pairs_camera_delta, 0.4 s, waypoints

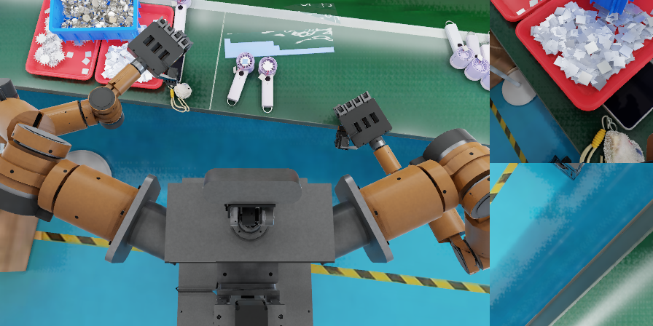R 342 -144 1431, -4 9 100, -13 99 -9, 4, tips -96 -85 137, -84 -93 130, -49 -95 127, -37 -90 43, -19 -109 35. L -235 -341 1358, -9 16 98, 8 -98 17, 63, tips -95 71 152, -112 136 153, -88 155 151, -37 90 42, -19 109 35. Camera 1358, 1 -23 -97

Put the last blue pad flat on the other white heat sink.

R: position x=-12 y=-43 z=-77 grip=-1 thumb thumb_x=+0 thumb_y=+0 thumb_z=+0 index index_x=+0 index_y=+0 index_z=+1 middle middle_x=+0 middle_y=+0 middle_z=+0 ring ring_x=+0 ring_y=+0 ring_z=-1 little little_x=+0 little_y=+0 little_z=+0 | L: position x=+0 y=+0 z=+0 rotation rx=+0.0 ry=-0.1 rz=+0.0 grip=-1 thumb thumb_x=+1 thumb_y=+1 thumb_z=-1 index index_x=+0 index_y=+0 index_z=+0 middle middle_x=+0 middle_y=+0 middle_z=+0 ring ring_x=+0 ring_y=+0 ring_z=+0 little little_x=+0 little_y=+0 little_z=+0
